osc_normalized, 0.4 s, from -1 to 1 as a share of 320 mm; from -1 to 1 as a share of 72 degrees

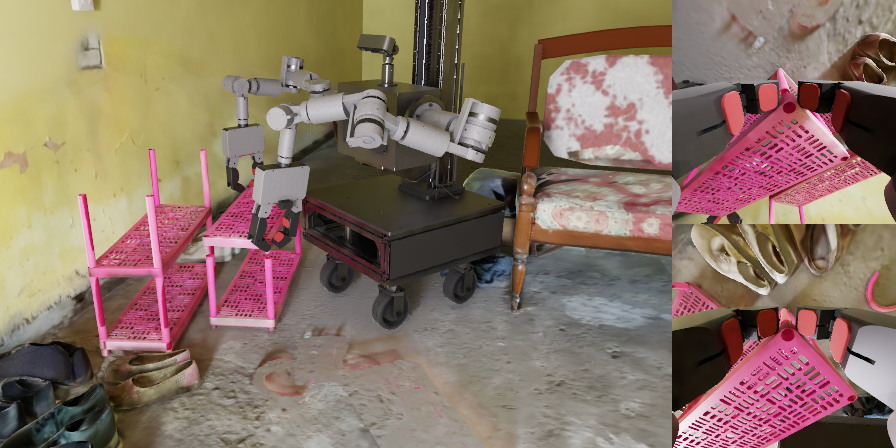R 220 -662 304, -1 -3 -100, -99 -11 1, 3. L 422 -44 308, 11 -14 -98, 99 8 10, 3. Camera 1239 1547 1042, -52 -78 -34, -83 56 0

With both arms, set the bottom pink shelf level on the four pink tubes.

[0.001, 0.000, -0.010, 0.000, -0.002, -0.003, 1.00, -0.005, 0.001, -0.012, 0.000, 0.000, 0.000, 1.00]
